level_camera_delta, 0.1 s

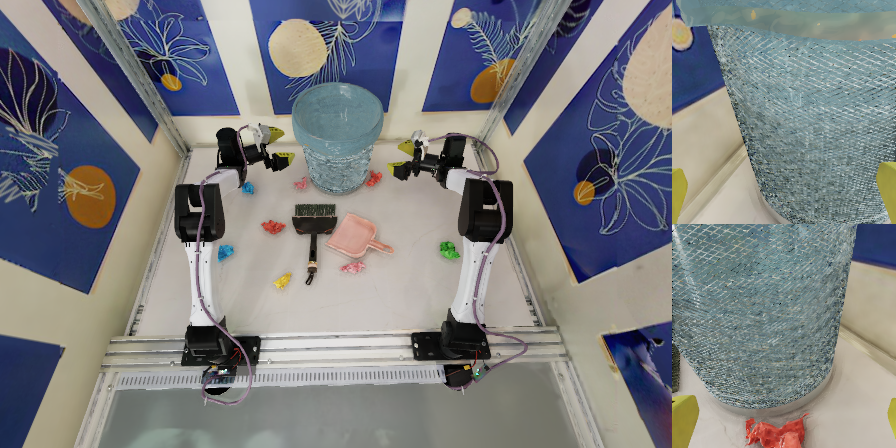R 190 716 681, -89 16 42, 44 10 89, 96. L -168 687 711, 91 4 41, 40 4 -91, 97. Camera 846, -1 86 51, 100 1 0

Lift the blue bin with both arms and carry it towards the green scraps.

R477471515513485508501 L520501492493510498500
